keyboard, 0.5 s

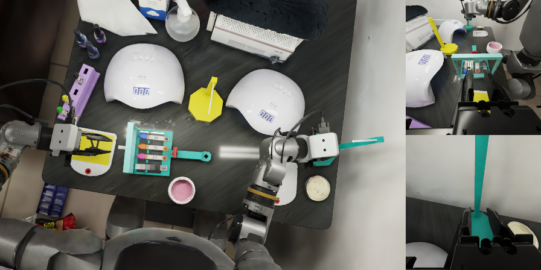R 401 780 77, 93 35 6, 7 0 -100, 28. L -126 753 73, 93 37 -7, -7 0 -100, 18. Camera 859, 11 99 13, 99 -11 0

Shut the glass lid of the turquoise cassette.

R> d6 f2 w2 e1 L> d22 f8 s1 l1
